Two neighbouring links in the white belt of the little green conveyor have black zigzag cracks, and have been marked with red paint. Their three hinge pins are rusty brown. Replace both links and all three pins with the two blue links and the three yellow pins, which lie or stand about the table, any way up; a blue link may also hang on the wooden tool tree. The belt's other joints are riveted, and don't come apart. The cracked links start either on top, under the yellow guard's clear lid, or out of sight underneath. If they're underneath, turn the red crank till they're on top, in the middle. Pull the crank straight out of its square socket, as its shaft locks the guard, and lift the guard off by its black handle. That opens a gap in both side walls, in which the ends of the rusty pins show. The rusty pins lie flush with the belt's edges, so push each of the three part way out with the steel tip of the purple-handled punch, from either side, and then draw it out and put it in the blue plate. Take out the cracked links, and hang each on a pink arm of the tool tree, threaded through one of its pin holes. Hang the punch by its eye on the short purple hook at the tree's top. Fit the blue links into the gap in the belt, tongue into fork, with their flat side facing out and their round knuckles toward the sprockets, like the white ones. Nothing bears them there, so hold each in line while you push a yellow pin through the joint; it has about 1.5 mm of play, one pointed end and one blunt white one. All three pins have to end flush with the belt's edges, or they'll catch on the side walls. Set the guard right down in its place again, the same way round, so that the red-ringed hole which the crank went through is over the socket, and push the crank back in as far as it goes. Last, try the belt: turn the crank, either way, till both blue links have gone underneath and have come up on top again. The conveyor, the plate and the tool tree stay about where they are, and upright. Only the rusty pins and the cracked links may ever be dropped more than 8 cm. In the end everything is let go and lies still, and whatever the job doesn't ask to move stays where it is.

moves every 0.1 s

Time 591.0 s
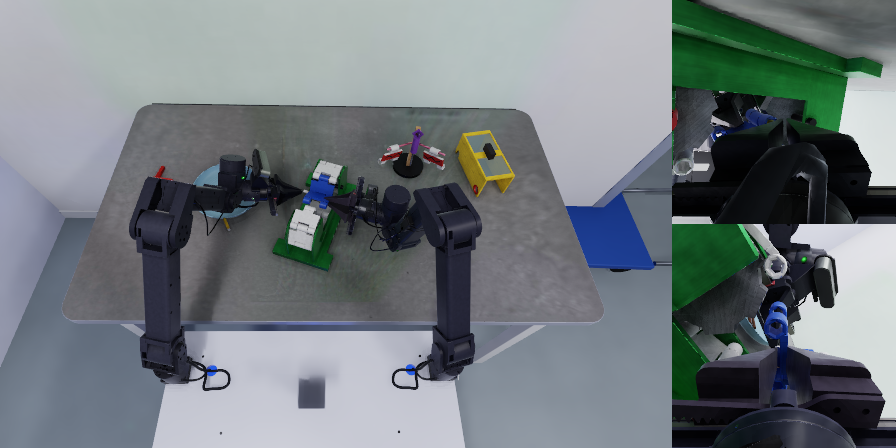C559 R497705395405500532516413547006 L483712406595525520475515596000

L505495502494491485500
L508496500497495491500
L510497499499498496500
L509499499
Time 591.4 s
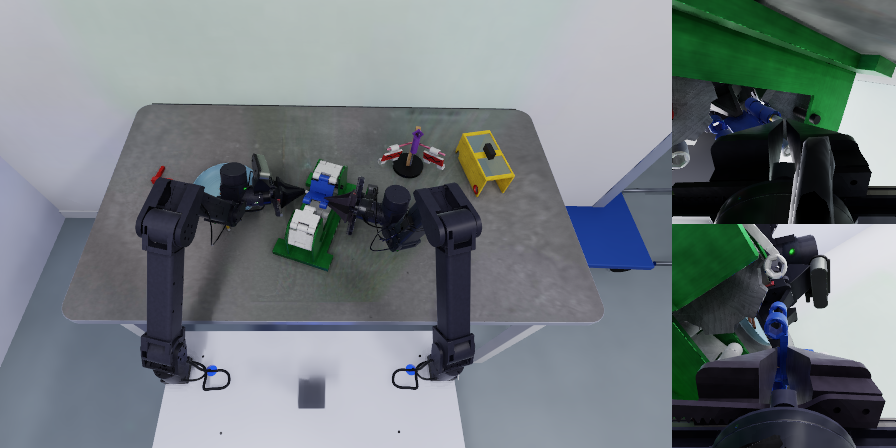C559 R497705395405499532516413547006 L486710405596515524473522594000

L505501499
L504502499
L505502499
L507501498
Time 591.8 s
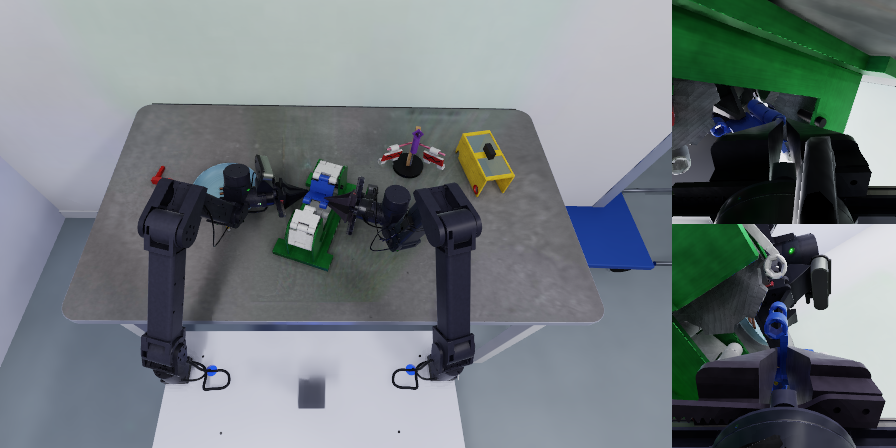C559 R497705395405499532516413547006 L488710404596515524473522594000

L508501498
L505501500
L502500500
hold
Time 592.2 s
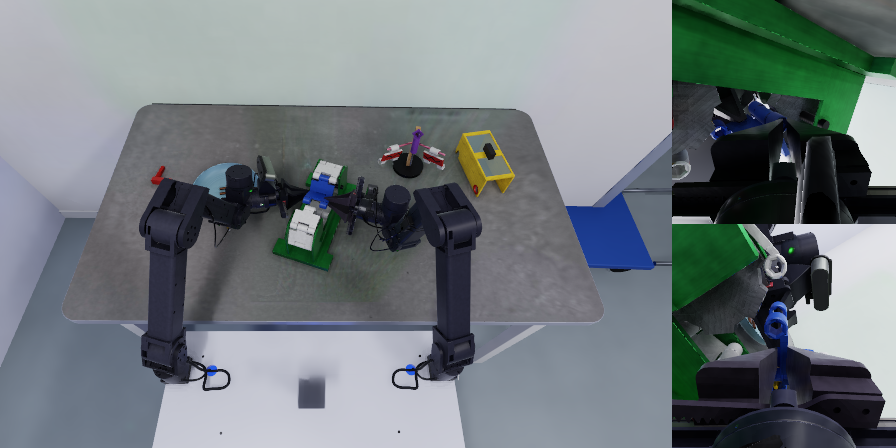C559 R497705395405499532516413547006 L489711404596516525472522593000

L502500499
hold
hold
hold
hold
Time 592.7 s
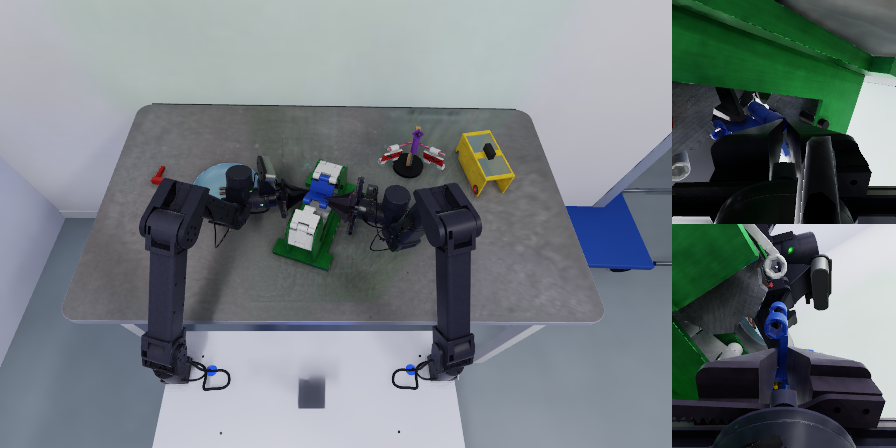C559 R497705395405499532516413547006 L489711404595516526471522593000

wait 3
L490500503500499500500
L478500506
L468498503500492502528
L464496499499485504528
